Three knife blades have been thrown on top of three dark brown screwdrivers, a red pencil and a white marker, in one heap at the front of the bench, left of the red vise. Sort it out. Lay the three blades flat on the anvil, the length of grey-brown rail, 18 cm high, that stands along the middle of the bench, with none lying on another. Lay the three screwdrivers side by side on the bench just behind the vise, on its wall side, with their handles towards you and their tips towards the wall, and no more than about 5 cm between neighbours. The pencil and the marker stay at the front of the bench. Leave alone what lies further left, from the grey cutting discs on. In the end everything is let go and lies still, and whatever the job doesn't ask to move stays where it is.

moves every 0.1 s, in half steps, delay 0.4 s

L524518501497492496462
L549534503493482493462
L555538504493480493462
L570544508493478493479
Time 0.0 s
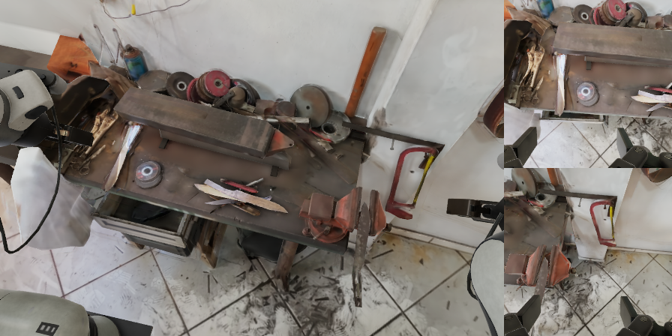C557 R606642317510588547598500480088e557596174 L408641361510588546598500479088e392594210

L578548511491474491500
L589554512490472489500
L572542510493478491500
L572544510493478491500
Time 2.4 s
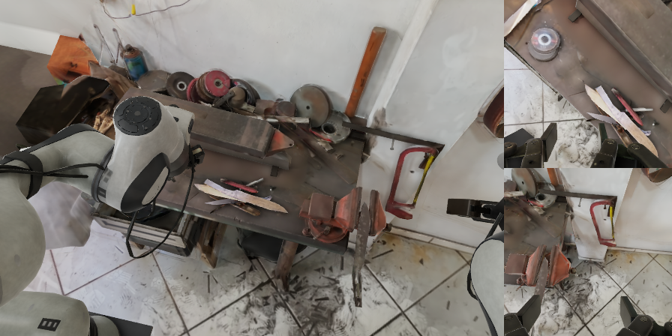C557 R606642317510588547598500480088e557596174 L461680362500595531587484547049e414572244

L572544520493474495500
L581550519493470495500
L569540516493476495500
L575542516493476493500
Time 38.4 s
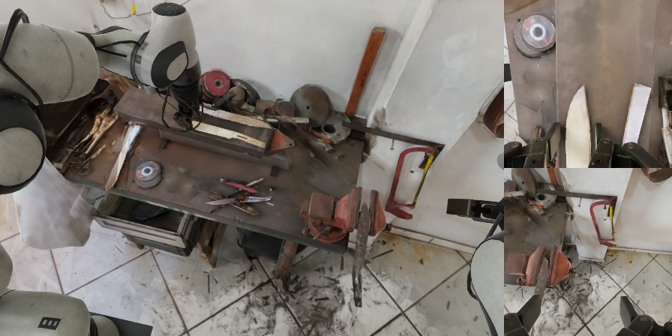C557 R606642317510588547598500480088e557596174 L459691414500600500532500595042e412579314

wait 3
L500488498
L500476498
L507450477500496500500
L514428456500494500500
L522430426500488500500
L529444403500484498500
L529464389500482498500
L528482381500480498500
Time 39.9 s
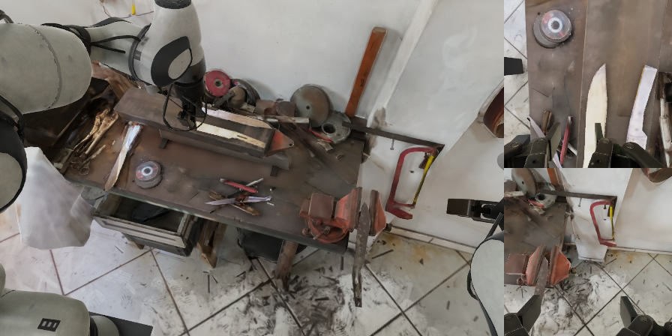C557 R606642317510588547598500480088e557596174 L464681404498600503525498597042e413574302

L527496393503480495500
L526512395503478495500
L524526400503478495500
L521536408503480493500
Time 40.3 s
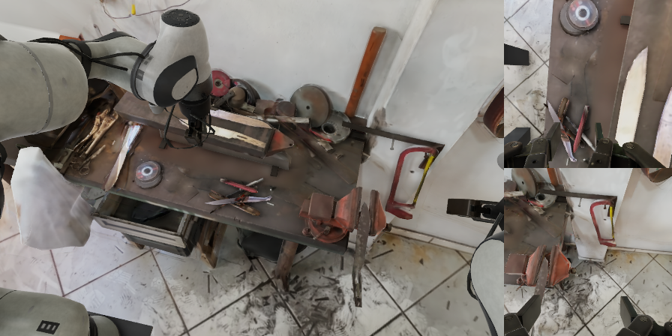C557 R606642317510588547598500480088e557596174 L468680390498600504516497599042e413570291

L516558429503480493500
L509574448503478493500
L505582463503478495500
L503592475503480495500
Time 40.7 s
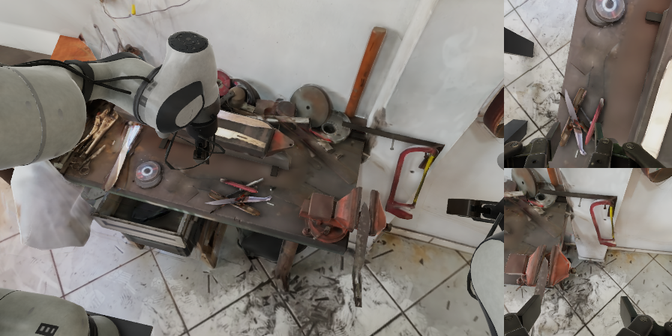C557 R606642317510588547598500480088e557596174 L473683374497600506505494600042e413568282

L504592487502482498500
L506590497502484498500
L506580501500488498500
L508568503500490498500
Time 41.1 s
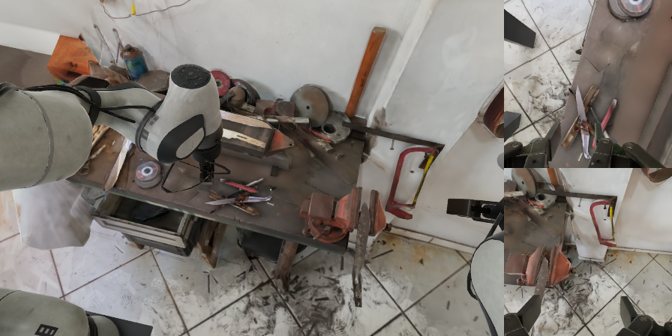C557 R606642317510588547598500480088e557596174 L474691368499600508496492600042e414568280

L507556505498492498500
L505546505500492498500
L503538506500494498500
L499534506500494498500
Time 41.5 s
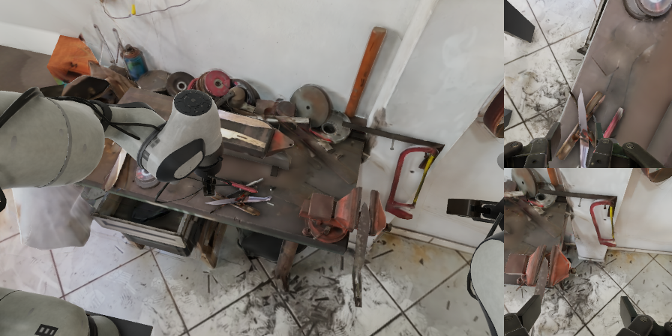C557 R606642317510588547598500480088e557596174 L474704367498599510488490599042e415569285

L499532506
L497532507500494498500
L499532506
L499528504
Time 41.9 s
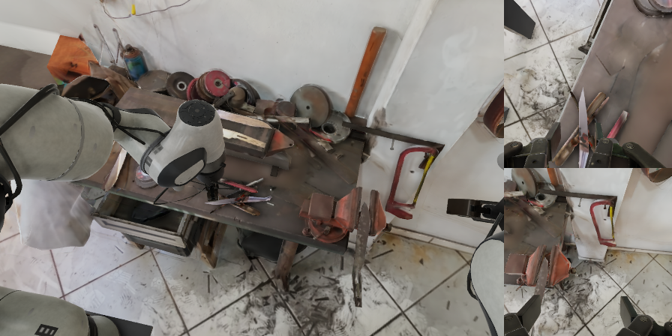C557 R606642317510588547598500480088e557596174 L475708367499599511485489598042e416570290

L501522504
L501516504
L501512504
L499510504
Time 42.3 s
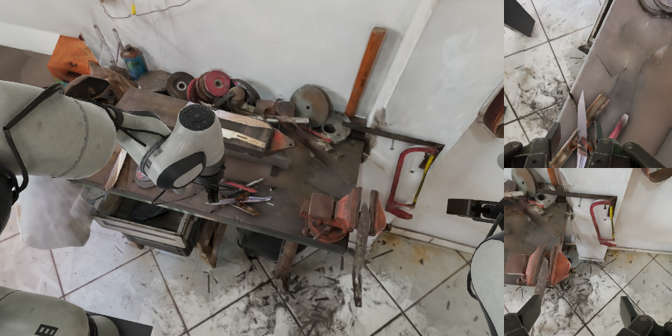C557 R606642317510588547598500480088e557596174 L475712367499599511483489598042e416571292

L499510504
L501510504
L501508504
L501506504
L501502504
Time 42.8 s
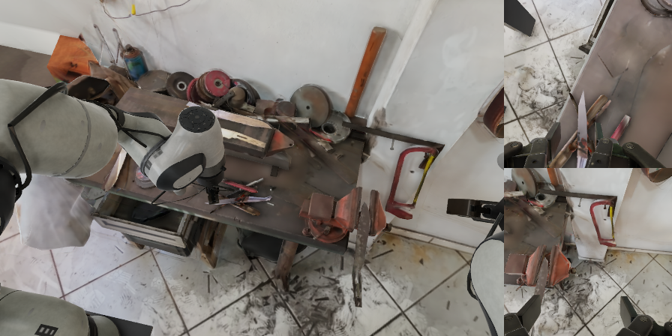C557 R606642317510588547598500480088e557596174 L475712367499599511482489598042e416571294

hold
L502496502
L504496501
L502496500
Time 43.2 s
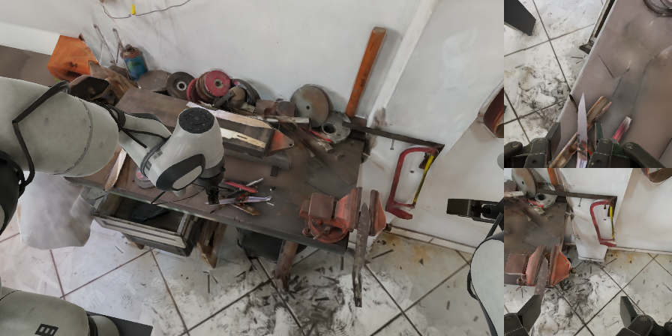C557 R606642317510588547598500480088e557596174 L475714367499599510482490598042e416571295

L502498500
hold
hold
hold
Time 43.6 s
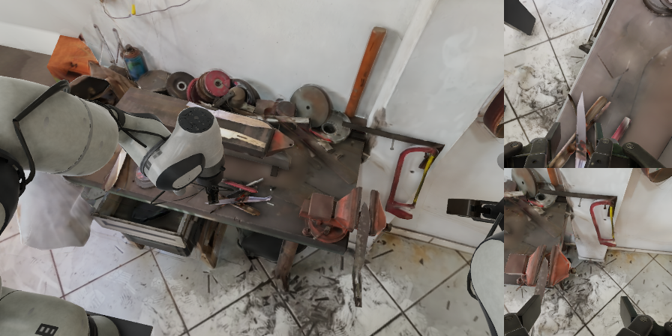C557 R606642317510588547598500480088e557596174 L475714368499599511482490598042e416571295

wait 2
L498522500498498502488
L496544503498498502488
L499564504498498500488
L501572508
L505566509
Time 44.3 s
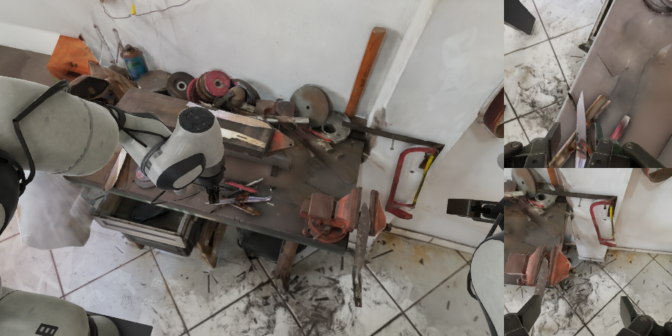C557 R606642317510588547598500480088e557596174 L475714368499599511482489598042e416572296

L507556509
L509546507e531520530
L511534505e533516516
L510526503
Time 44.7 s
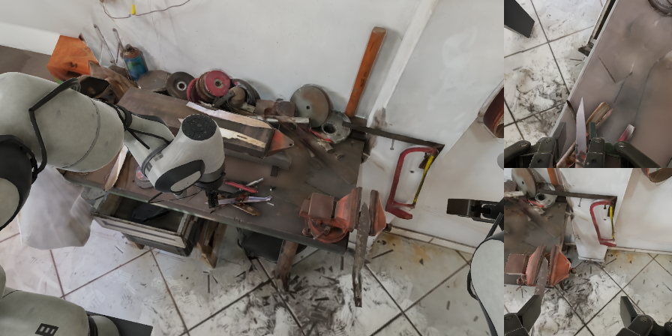C557 R606642317510588547598500480088e557596174 L473721368498599510482489598029e417574301

L512516500
L510514501
L508516503
L507520503e531510502
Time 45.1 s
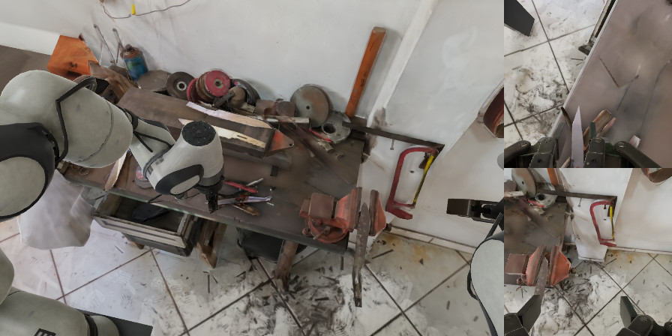C557 R606642317510588547598500480088e557596174 L473728369498600509481490598029e419577307

L507520503e534508499
L508516501
L512508498
L510502501
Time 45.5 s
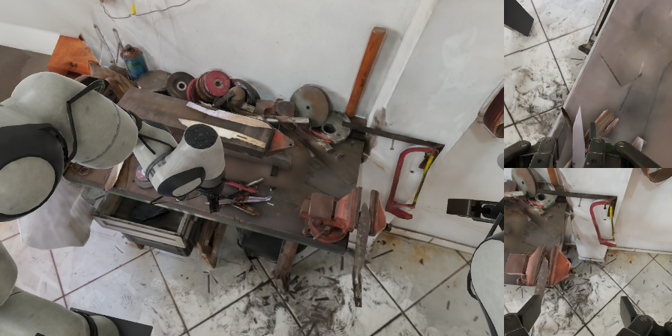C557 R606642317510588547598500480088e557596174 L473730369498600510482490598029e421578308

L508500503
L507500503
L504500501
L504500497
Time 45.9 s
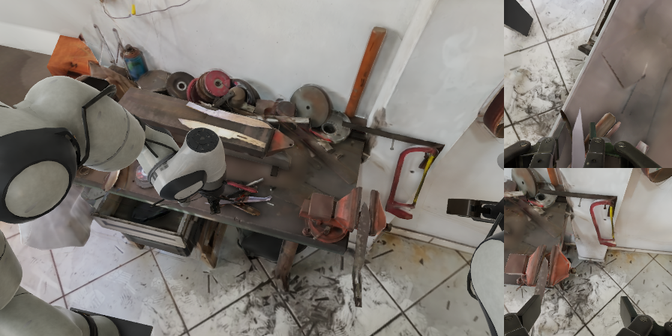C557 R606642317510588547598500480088e557596174 L474732369497599510481490598029e424579308

hold
hold
hold
hold
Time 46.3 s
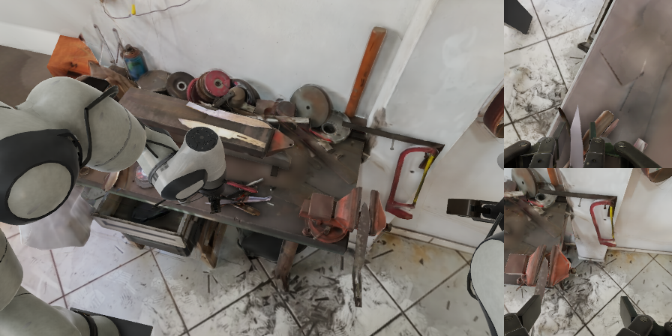C557 R606642317510588547598500480088e557596174 L474732370499599510481490598029e425579308

hold
L498500498500500500475
L498500498500500500475
L498500498500500500475
L498500498500500500491
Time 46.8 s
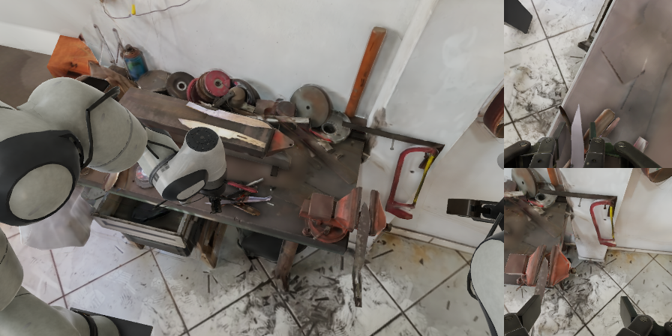C557 R606642317510588547598500480088e557596174 L475732369499599510481490598029e425579308

L498500498500500500490
L498500498500500500490
hold
hold
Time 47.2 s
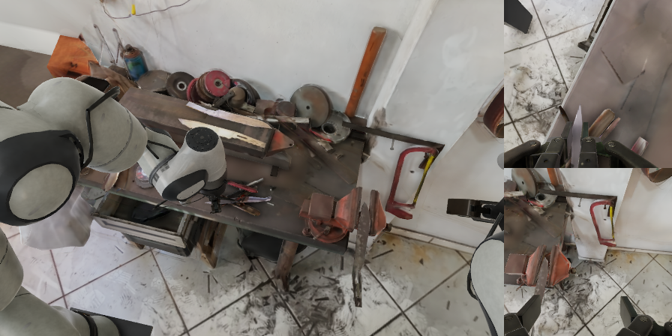C557 R606642317510588547598500480088e557596174 L475732369499599510481490598014e425579308

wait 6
L498482498
L498466498
L498424498500502500490
L498384498500504500490
L498342500500508500490
L494316501500512500490
L492352499500510500490
L492354497500510500490
L493356495500512498490
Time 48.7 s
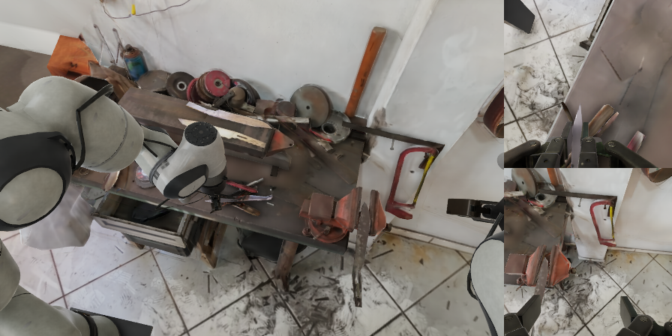C557 R606642317510588547598500480088e557596174 L476724369500600508483492598014e422576302

L492346501497514496490
L488330512497514496490
L471354534499512496490
L455386553499512496490
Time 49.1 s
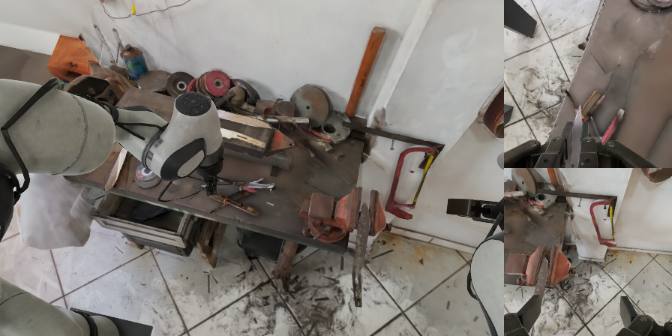C557 R606642317510588547598500480088e557596174 L475704369501600507489493599014e415570288

L445420564499510496490
L437452572497510496490
L440470575495508497490
L442478577495508497490
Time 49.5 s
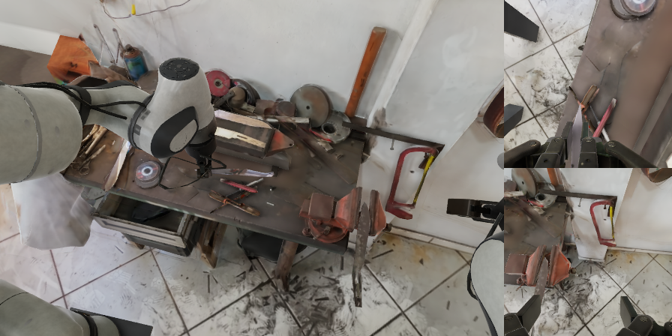C557 R606642317510588547598500480088e557596174 L472687371503600506495494600014e411567279

L462484562496506499490
L465490566496506499490
L464490572496508499490
L455490581493510497490
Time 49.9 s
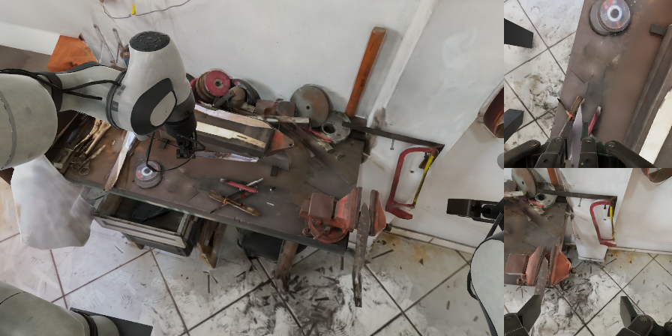C557 R606642317510588547598500480088e557596174 L460680381505600505501494600014e408567279

L463488570495506497490
L460488572495506497490
L458488575495506497490
L453488579495508497490
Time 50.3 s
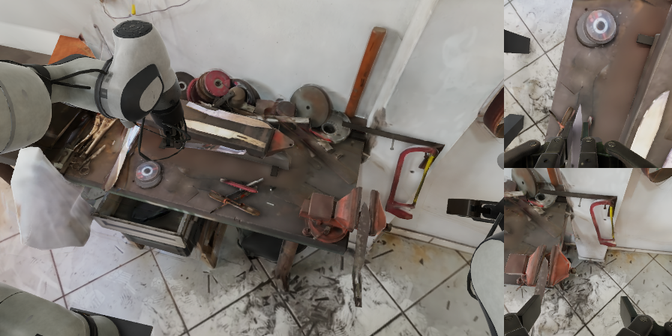C557 R606642317510588547598500480088e557596174 L453681389506600504505495600014e408568284

L463488568495506497490
L460488572495508497490
L458488575495508497490
L449488584495508497490
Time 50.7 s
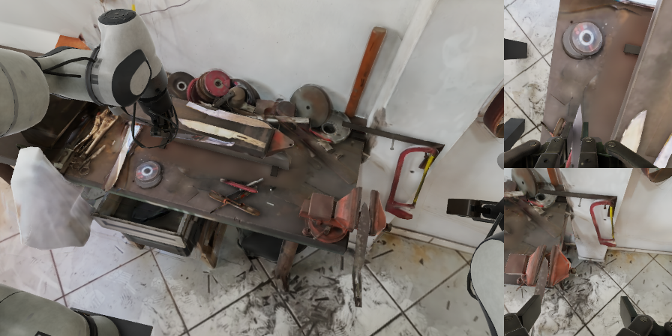C557 R606642317510588547598500480088e557596174 L445681397507600503509496600014e408569289

L460488570495506497490
L458490575495506497490
L456490577495508497490
L449490584495510497490
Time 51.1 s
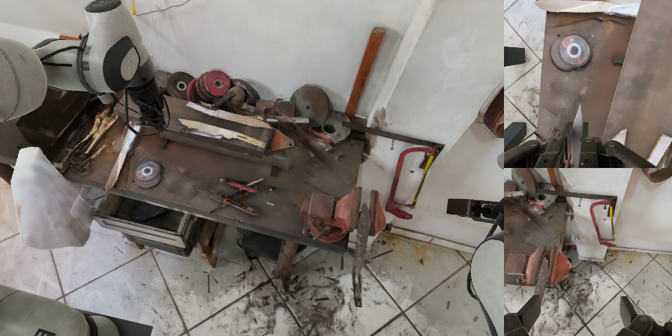C557 R606642317510588547598500480088e557596174 L438681404508600502513497599014e408570295

L460488570495506497490
L456490575495506497490
L454490577495508497490
L447488584495508497490
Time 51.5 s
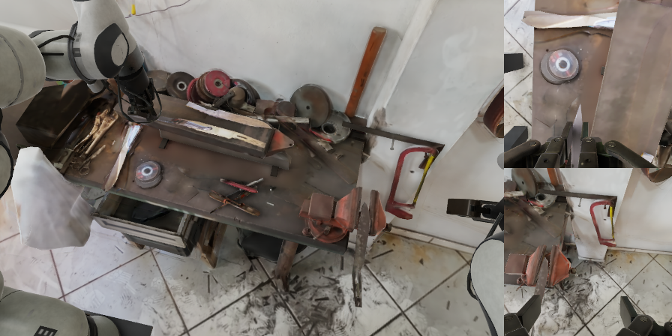C557 R606642317510588547598500480088e557596174 L430681413510600501516498599014e408573301

L458488573497506496490
L456496575497506496490
L458502573497508494490
L458504573495508495490
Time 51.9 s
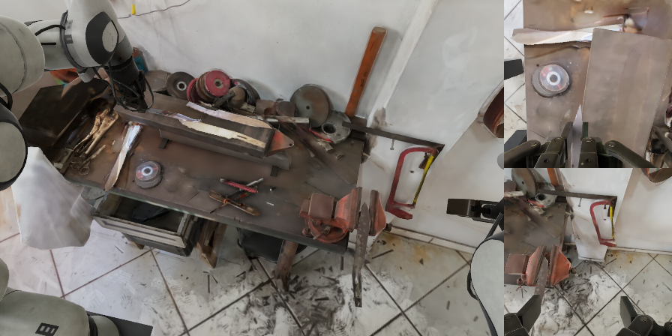C557 R606642317510588547598500480088e557596174 L421682422511599499521499598014e407577310

L457504569495506497490
L470512557
L482516545
L493518533
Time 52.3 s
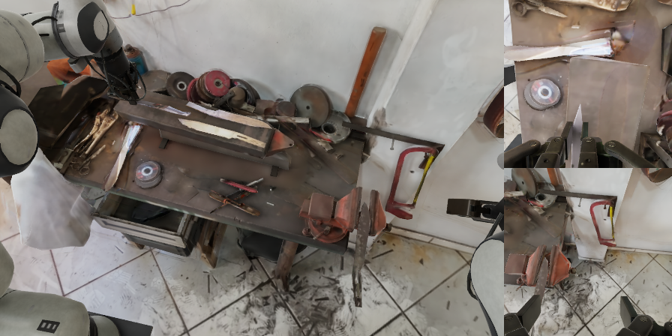C557 R606642317510588547598500480088e557596174 L414683430512599498525499597014e405581317

L498514527
L497508525
L495506525
L493504525
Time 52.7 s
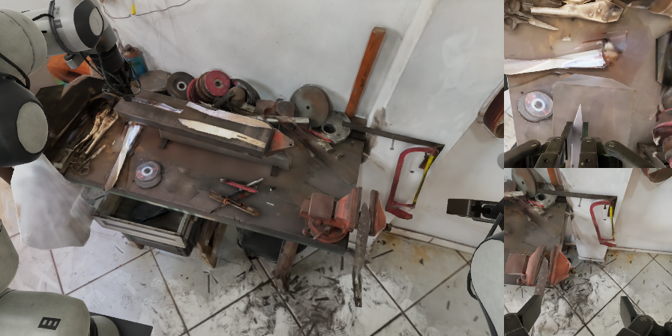C557 R606642317510588547598500480088e557596174 L410687435512599497526500597014e404585322

L493506525
L496504527
L497500525
L499494524
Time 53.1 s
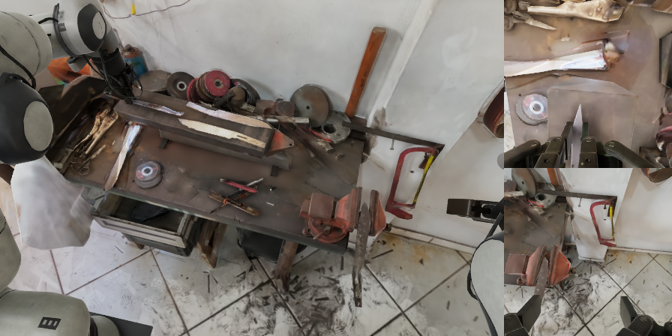C557 R606642317510588547598500480088e557596174 L409690436512599495526501596014e404587325

L499494522
L499494522
L499494522
L499494520
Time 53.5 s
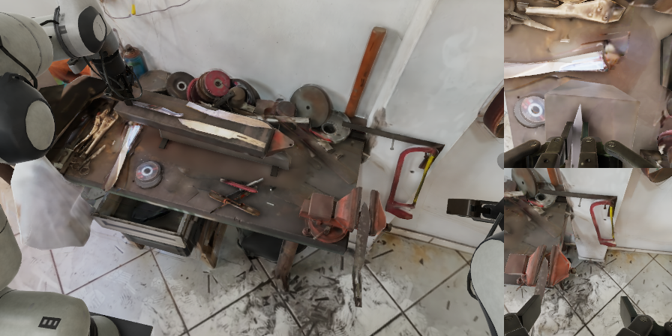C557 R606642317510588547598500480088e557596174 L409692436512599495526502596014e404588326

L500494514
L501496506
L502496500
L503496493
L503496492
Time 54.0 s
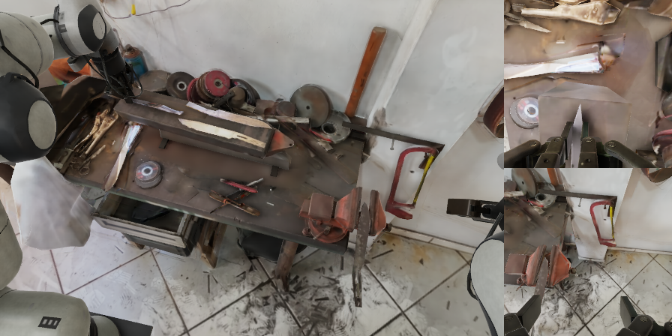C557 R606642317510588547598500480088e557596174 L408691439513599497526500597014e404589327

L501498494
L501498496
L501498496
L499498496
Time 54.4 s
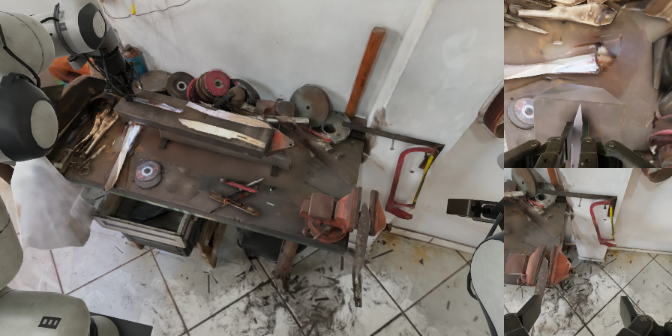C557 R606642317510588547598500480088e557596174 L408691440513599497526500597014e404589327

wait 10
R478510517501508504460 L499498496500500500530
R457520536503518506460 L499498496500500500530
R451522541503518508460 L499500496500500500530
R439532553503522510460 L499494496500500500520
